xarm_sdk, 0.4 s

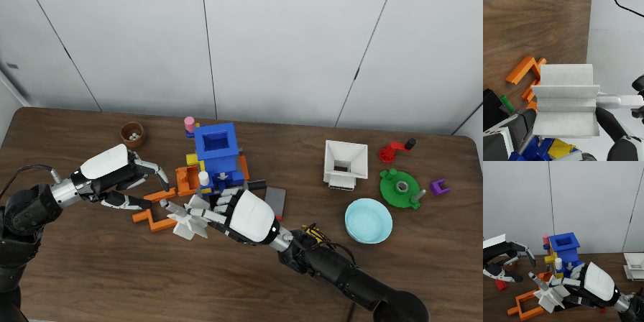R 348 49 198, 22 85 -48, 1 50 87, 62, tips -11 115 183, -8 196 178, -16 123 108, -30 128 112, -51 130 118. L 366 135 277, -35 -71 -61, 60 -67 44, 36, tips 48 133 169, 45 187 164, 39 129 100, 54 131 101, 76 130 103. Camera 102 -56 1005, 44 4 -90, 8 -100 0
right.set_servo_cartesian([348.2, 49.3, 198.0, 119.2, 5.9, 168.7])
right.set_gripper_position(541)
right.move_thumb(-11.5, 115.2, 183.1)
right.move_index(-8.1, 196.0, 178.3)
right.move_middle(-16.2, 122.8, 108.5)
right.move_ring(-29.8, 128.3, 112.1)
right.move_little(-51.0, 129.9, 118.1)
left.set_servo_cartesian([366.1, 134.5, 277.1, 144.4, 41.3, 16.3])
left.set_gripper_position(309)
left.move_thumb(48.2, 132.9, 168.7)
left.move_index(44.9, 187.0, 164.1)
left.move_middle(39.4, 128.6, 100.3)
left.move_ring(54.3, 130.8, 101.3)
left.move_little(76.0, 130.2, 103.0)

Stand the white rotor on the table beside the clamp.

right.set_servo_cartesian([350.0, 51.0, 194.8, 118.9, 5.3, 168.5])
right.set_gripper_position(136)
right.move_thumb(-11.5, 115.0, 183.1)
right.move_index(-8.0, 195.2, 178.4)
right.move_middle(-16.2, 122.9, 108.4)
left.set_servo_cartesian([366.1, 134.9, 277.2, 144.4, 41.3, 16.5])
left.set_gripper_position(280)
left.move_thumb(48.2, 132.8, 168.8)
left.move_index(45.0, 187.6, 164.2)
